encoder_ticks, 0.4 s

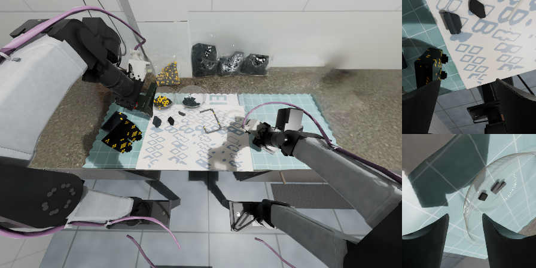R joints -9 80 38 -21 1 -68, 288 -313 45, 46 -10 -88, 74 -50 44, 51. L joints 1 98 99 -74 8 20, 343 227 205, 30 -12 -95, -34 -94 1, 86. Camera 67 -2 561, 45 1 -89, 1 -100 -1
1940,2955,2486,1809,2061,1275,51,2063,3167,3179,1208,2133,2278,86

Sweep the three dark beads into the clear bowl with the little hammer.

1946,2836,2576,1616,2067,1279,51,2063,3167,3179,1208,2133,2278,87
